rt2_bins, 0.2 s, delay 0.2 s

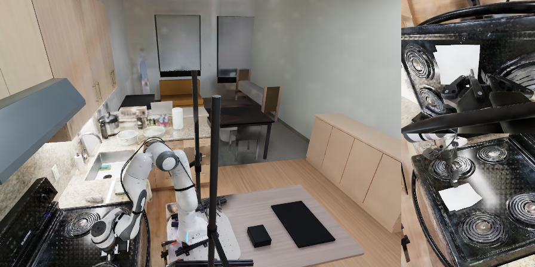R 436 107 19, 1 -35 -94, 0 94 -35, 28. Camera 115 1016 1147, -18 -89 -42, -98 20 0

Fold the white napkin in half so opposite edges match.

0 128 128 126 128 128 128 255
